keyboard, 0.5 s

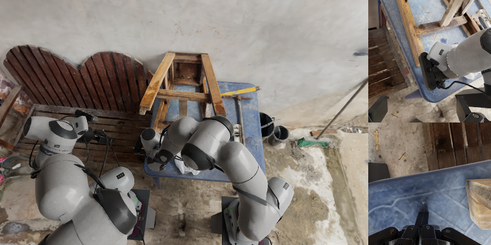R -172 1278 411, -4 100 1, 27 0 96, 2. L -349 931 392, 51 83 24, 80 -35 -48, 88. Camera 1292, 1 89 45, 100 -2 0

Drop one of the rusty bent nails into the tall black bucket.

R> r11 x2
